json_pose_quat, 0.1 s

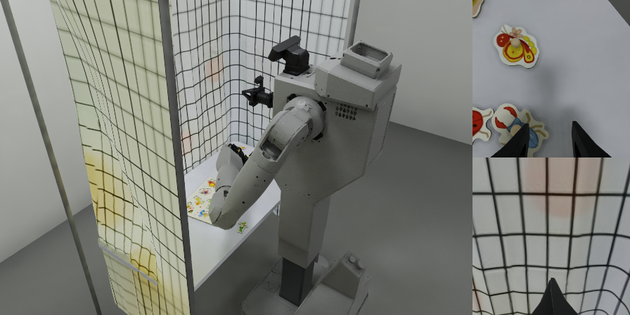R 508 -241 409, 100 2 -2, 2 -100 0, 0. L 347 -125 59, -34 -55 -77, -87 49 3, 36. Camera -586 1283 1305, 49 -66 -56, -80 -60 0
{"right": {"position": [0.508, -0.241, 0.409], "rotation": [0.008, -0.715, -0.009, -0.699], "gripper": 0.000}, "left": {"position": [0.347, -0.125, 0.059], "rotation": [0.303, 0.479, -0.809, 0.159], "gripper": 0.036}}

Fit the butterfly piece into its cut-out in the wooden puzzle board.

{"left": {"position": [0.350, -0.165, 0.063], "rotation": [0.305, 0.445, -0.827, 0.157]}}
